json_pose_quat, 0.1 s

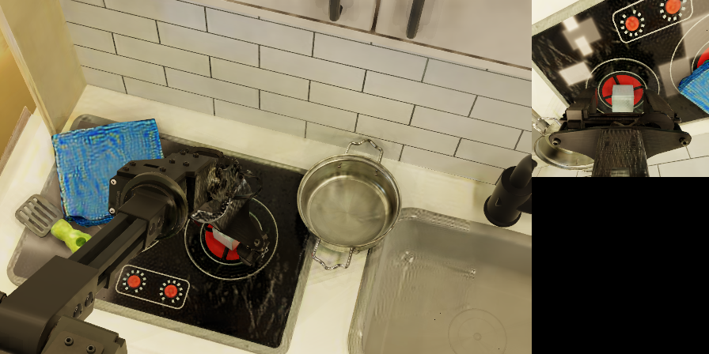R 307 -31 28, 19 -9 -98, 37 93 -2, 54. Camera -8 -163 795, 44 13 -89, 28 -96 0
{"arm": {"position": [0.307, -0.031, 0.028], "rotation": [0.103, 0.185, 0.977, -0.029], "gripper": 0.054}}

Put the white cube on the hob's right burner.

{"arm": {"position": [0.305, -0.032, 0.074], "rotation": [0.116, 0.183, 0.976, -0.025], "gripper": 0.056}}
